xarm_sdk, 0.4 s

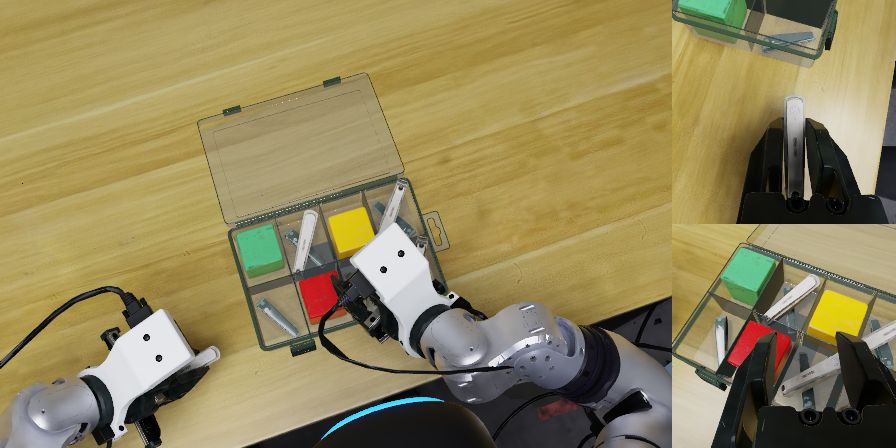R 275 -36 76, 73 36 -58, 45 -89 1, 39. L 231 137 54, 19 -66 -72, -96 -29 0, 14. Camera 85 38 918, 27 -8 -96, -27 -96 0
right.set_servo_cartesian([275.0, -35.6, 76.4, 179.0, -54.2, 27.3])
right.set_gripper_position(409)
left.set_servo_cartesian([230.8, 137.4, 54.2, 179.7, -43.5, -73.2])
left.set_gripper_position(147)

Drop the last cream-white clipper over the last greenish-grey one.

right.set_servo_cartesian([282.4, -83.1, 79.7, 179.4, -54.7, 24.2])
right.set_gripper_position(508)
left.set_servo_cartesian([240.9, 113.2, 86.5, 179.4, -46.2, -62.0])
left.set_gripper_position(0)
